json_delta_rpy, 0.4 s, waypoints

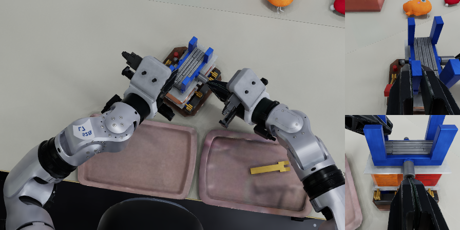R 358 -53 91, 44 82 -37, 88 -48 -1, 0. L 365 24 118, 80 -43 -43, -48 -88 -2, 9. Camera 84 -18 916, 24 3 -97, 14 -99 0

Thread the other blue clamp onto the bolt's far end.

{"right": {"position": {"x": -0.1, "y": -0.2, "z": -0.2}}, "left": {"position": {"x": -0.1, "y": -1.6, "z": 0.9}, "rotation": {"roll": -0.2, "pitch": 0.0, "yaw": -0.2}, "grip": 0.24}}
